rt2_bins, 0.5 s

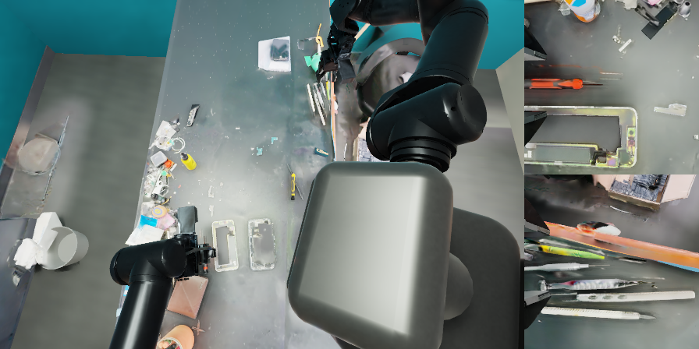R 133 -666 62, -1 0 -100, 88 47 0, 54. L 354 90 63, 0 0 -100, -91 -42 0, 50. Camera 178 26 897, 9 -28 -96, -95 -30 0

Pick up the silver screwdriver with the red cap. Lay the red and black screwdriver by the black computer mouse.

0 133 124 116 127 127 132 225 129 128 125 128 128 128 204
